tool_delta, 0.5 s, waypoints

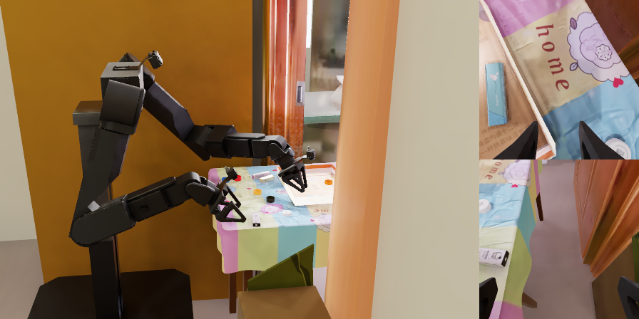R 0 692 1442, 82 56 12, 14 0 -99, 99. L 217 712 1676, 54 82 -19, -34 1 -94, 34. Camera 791, 0 34 94, 100 0 0

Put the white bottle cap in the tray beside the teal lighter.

R502502498500501500500 L464552492495482508502
